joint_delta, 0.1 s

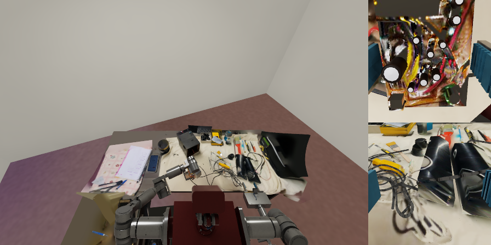R joints 48 -94 80 123 -35 -12 -153, 292 -383 139, 94 2 -34, 2 -100 -1, 74. L joints -133 -113 154 -66 -27 96 -20, 409 17 73, 10 -10 -99, -76 -64 -1, 66. Camera -92 69 1242, 68 2 -74, 0 -100 -2

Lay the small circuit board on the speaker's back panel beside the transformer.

R502499496504498494499500 L501492500527504479508494
